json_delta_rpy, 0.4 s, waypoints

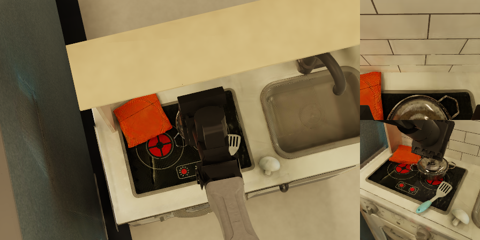R 431 -16 57, 74 0 -67, 0 -100 0, 39. Camera 191 89 1438, 18 -4 -98, -24 -97 0

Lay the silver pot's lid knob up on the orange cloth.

{"arm": {"position": {"x": -4.0, "y": 1.1, "z": -3.7}, "rotation": {"roll": -0.1, "pitch": 1.0, "yaw": 0.0}, "grip": 0.54}}
